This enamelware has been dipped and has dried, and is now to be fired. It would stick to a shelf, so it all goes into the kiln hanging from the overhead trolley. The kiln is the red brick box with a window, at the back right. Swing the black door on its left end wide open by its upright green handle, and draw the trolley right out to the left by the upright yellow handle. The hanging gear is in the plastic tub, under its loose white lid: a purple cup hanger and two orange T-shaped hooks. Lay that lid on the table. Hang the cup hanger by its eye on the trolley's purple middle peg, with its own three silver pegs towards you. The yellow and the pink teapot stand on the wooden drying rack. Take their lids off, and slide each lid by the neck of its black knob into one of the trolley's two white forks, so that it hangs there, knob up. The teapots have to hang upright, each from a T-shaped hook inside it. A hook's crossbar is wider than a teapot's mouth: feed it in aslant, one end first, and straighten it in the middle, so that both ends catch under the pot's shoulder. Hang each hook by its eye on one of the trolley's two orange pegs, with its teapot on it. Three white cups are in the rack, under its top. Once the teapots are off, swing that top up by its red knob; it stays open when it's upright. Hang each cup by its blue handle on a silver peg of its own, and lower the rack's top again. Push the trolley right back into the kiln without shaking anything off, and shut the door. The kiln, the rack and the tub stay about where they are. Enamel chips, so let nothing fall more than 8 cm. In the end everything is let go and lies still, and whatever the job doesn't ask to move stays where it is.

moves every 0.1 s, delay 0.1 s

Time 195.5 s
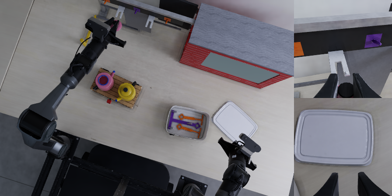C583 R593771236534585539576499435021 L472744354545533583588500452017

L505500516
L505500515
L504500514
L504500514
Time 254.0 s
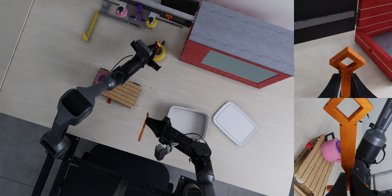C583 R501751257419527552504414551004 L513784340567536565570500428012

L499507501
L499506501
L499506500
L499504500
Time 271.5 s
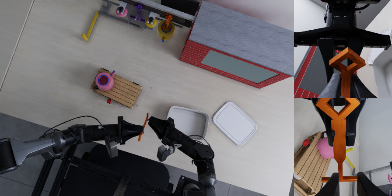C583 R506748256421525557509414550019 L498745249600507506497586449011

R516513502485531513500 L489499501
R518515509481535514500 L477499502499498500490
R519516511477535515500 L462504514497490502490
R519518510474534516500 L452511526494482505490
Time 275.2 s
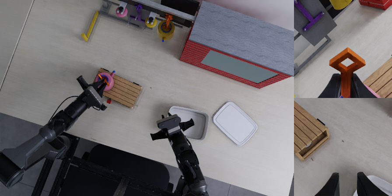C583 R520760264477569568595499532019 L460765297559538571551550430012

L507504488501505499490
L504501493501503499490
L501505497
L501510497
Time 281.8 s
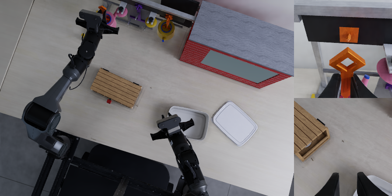C583 R520760264477569568595499532019 L459749365522539590597503475012

L505498514501503497490
L503495507501502497490
L502493503500501497490
L502492502
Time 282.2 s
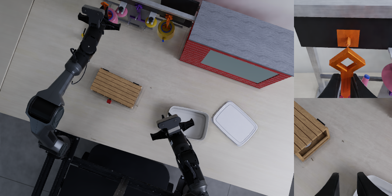C583 R520760264477569568595499532019 L461751369524539589596503473012

L501492502
L502492502
L501494501
L500496501
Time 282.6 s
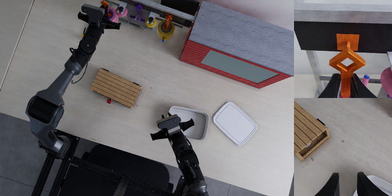C583 R520760264477569568595499532019 L461750369525538589596502473012

L500498500
L500498500
hold
hold
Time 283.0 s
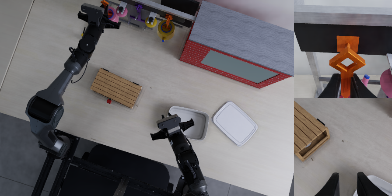C583 R520760264477569568595499532020 L461750369525538589596501473012

L501499503
L502500507501500500490
L503501510
L503505510
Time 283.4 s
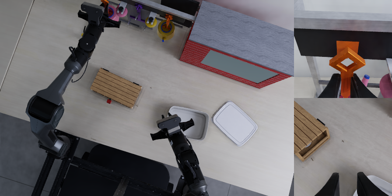C583 R520760264477569568595499532020 L461749371525537589596501473012

L502505507
L501505503
L500504501
L500503501
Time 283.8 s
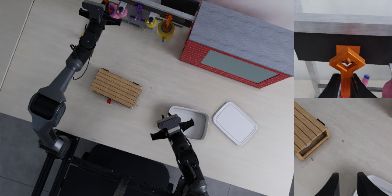C583 R520760264477569568595499532020 L462749373525537589596501473012

L500503501
L500503500
L500503500
L500502500
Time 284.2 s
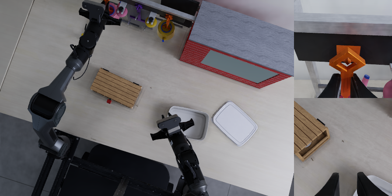C583 R520760264477569568595499532020 L462750373525537589596501473012

L500502500
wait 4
L501503502
L502505503
L502505506
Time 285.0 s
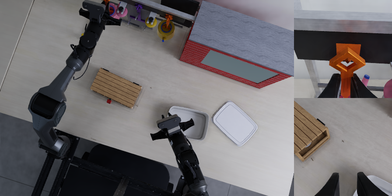C583 R520760264477569568595499532020 L462751373525538589596501473012

L503503508
L503501509
L503501509
L503502508
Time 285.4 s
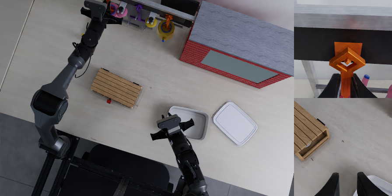C583 R520760264477569568595499532020 L463753376525538589596501473012

L502503506
L501502504
L501501502
hold
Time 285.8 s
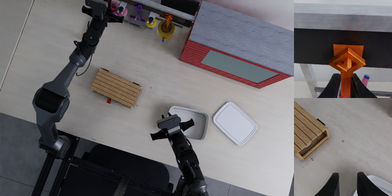C583 R520760264477569568595499532020 L464754377525538589596501473012

hold
hold
L500500500501500500515
L500500500500500500515
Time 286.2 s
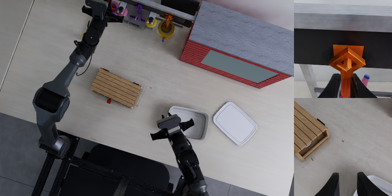C583 R520760264477569568595499532020 L464754377525537589596501473014

L500500500500500500511
hold
hold
hold
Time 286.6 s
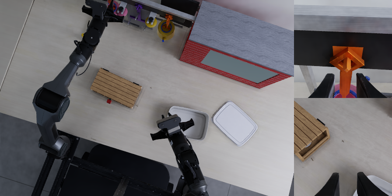C583 R520760264477569568595499532020 L464754377525537589596501473025

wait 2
L498496487
L496491475
L495484464500501499500
L494477460502502499500
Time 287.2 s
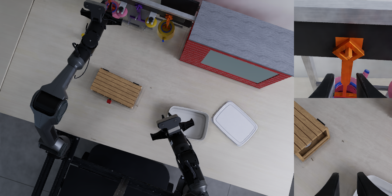C583 R520760264477569568595499532020 L462752371525539589596500472025

L500464450503506497500
L505454442504509494500
L516454441503513493500
L525460443502515492500
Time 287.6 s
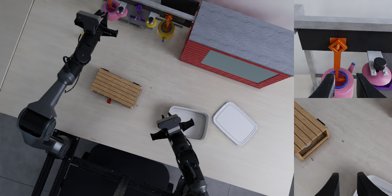C583 R520760264477569568595499532020 L461740357532534588594497467025

L533476455498515495500
L536488465496514497500
L537499475495514499500
L526501484495509500500
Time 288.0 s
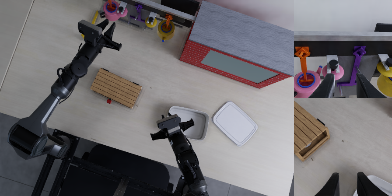C583 R520760264477569568595499532020 L471731344548531582587491452025

L515499491496502502500
L519500492496501503500
L529501490495501505500
L538503488495501506500
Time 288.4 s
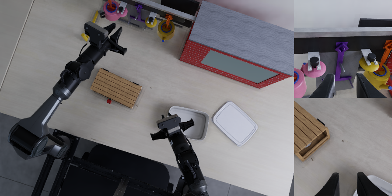C583 R520760264477569568595499532020 L478730340553536577584490447025

L544508490496498506500
L546512493498497505500
L549519501501495504500
L553525507503495504500
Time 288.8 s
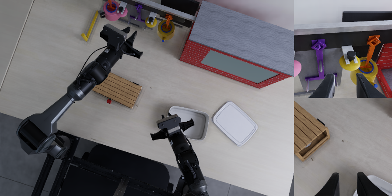C583 R520760264477569568595499532020 L491732337549541577585494448025

L558534516504495503500
L561541522505495502500
L550536520505496501500
L538528515504496500500
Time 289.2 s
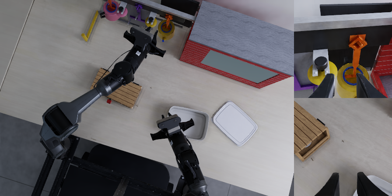C583 R520760264477569568595499532020 L510744343544540581588499452025

L520513508503498499500
L508503503502498499500
L502498501
L502497500
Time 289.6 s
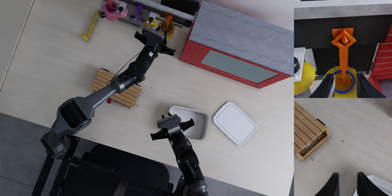C583 R520760264477569568595499532020 L517750346543538582589500454025

L502498499
L502500499
L502501499
hold
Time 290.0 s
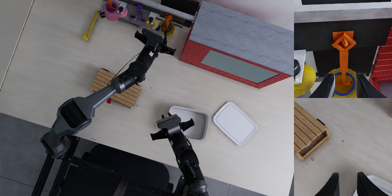C583 R520760264477569568595499532020 L517750345542537583589500454025

hold
hold
hold
L501501506
L502504512
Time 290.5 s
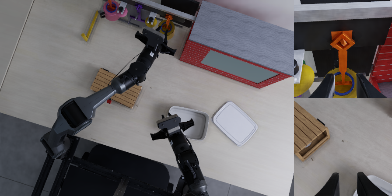C583 R520760264477569568595499532020 L518750346542537583589500454025

L504506517
L506508518
L505509520
L506509520
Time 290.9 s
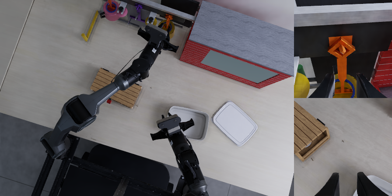C583 R520760264477569568595499532020 L520752351542536583589501455025

L506507518
L506507515
L503504510
L501502505
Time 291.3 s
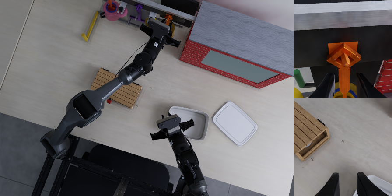C583 R520760264477569568595499532020 L522755355541537583589501455025

L499500503
L499499502
L499499502
L499499502
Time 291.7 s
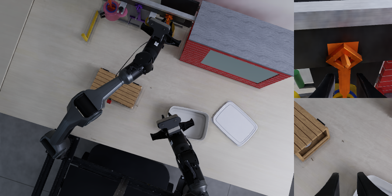C583 R520760264477569568595499532020 L522755356541537583589501455025

L499499502
hold
hold
hold
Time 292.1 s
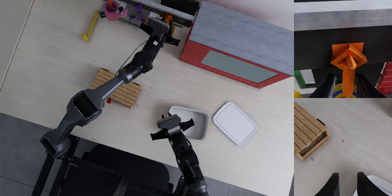C583 R520760264477569568595499532020 L522755356541538583589501455025

hold
hold
hold
L500500500501500500476
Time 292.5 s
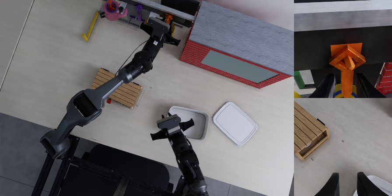C583 R520760264477569568595499532020 L522755356542537583589500455025

L500500500501500500476
L500500500501500500490
L500500500500500500490
L500500499500500500490
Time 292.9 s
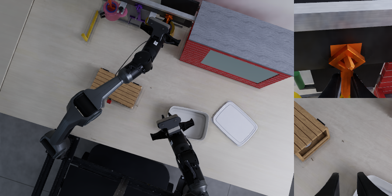C583 R520760264477569568595499532020 L522755356542537583589500455011

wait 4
L501497499
L501494499501500499490
L500493494500501500490
L499491489
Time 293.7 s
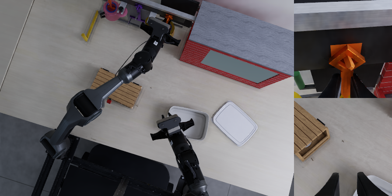C583 R520760264477569568595499532020 L522755356542537583589501454011

L497490486
L496489484499501500490
L495488483499501501490
L495488481499502501490
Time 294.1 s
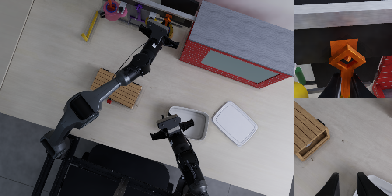C583 R520760264477569568595499532020 L521753353543538582589501454011

L493494481496506500490
L491500481492510499490
L494507482491514497490
L494512485491515494490
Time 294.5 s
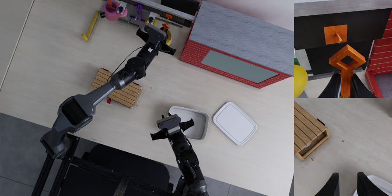C583 R520760264477570568595499532020 L518754345550545574583497445011

L495515487494513492490
L496514487498511490490
L498512486499509491490
L501503490502505492490
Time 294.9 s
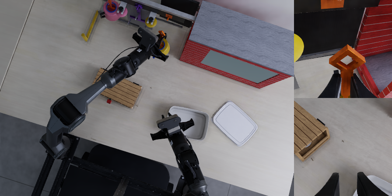C583 R520760264477570568595499532020 L516761341561547564576489436011

L502495494504500494490
L502497492506497494490
L499503490509493496490
L496509488511490498490
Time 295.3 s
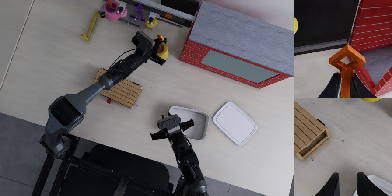C583 R520760264477570568595499532020 L515765338564543564574486434011

L495514488512487503490
L493514491512485506490
L495519496509487506490
L495527499505491505490
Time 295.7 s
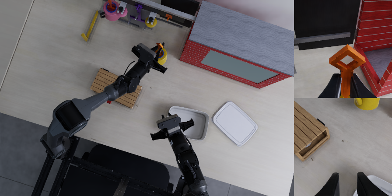C583 R520760264477570568595499532020 L514770333555538574581496442011

L497526501503495503490
L498521501502497501490
L500515502
L501511502
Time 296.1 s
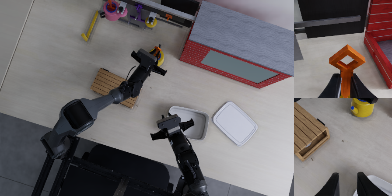C583 R520760264477570568595499532020 L513779333549538578585501447011

L501513501502502499490
L500516501502504499490
L499515500501509500490
L498514500500513500490
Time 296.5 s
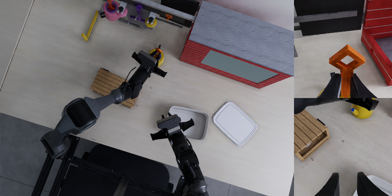C583 R520760264477570568595499532020 L514784332554536576582501442011

L497509500500516500490
L498507499500517500490
L498506498500518500490
L499504497500519500490
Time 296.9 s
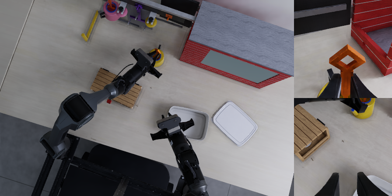C583 R520760264477570568595499532020 L512786333567536565569501428011

L499503498500519500490
L499502498500519500490
L499502499499519500490
L500500500500519500490
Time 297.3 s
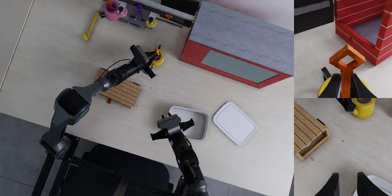C583 R520760264477570568595499532020 L512786332578537551555501416011

L500500501500519500490
L500500501500519499490
L499501500499517499490
L499501500499516500490
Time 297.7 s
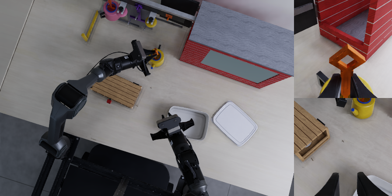C583 R520760264477570568595499532020 L511786333587537533535502406011

L500501500499510500490
L501500500499505499490
hold
hold
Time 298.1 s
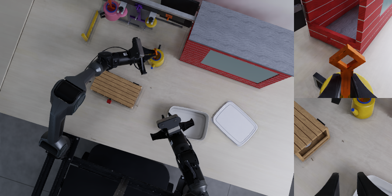C583 R520760264477570568595499532020 L511786333590537523524501403011

hold
L501500502
hold
hold
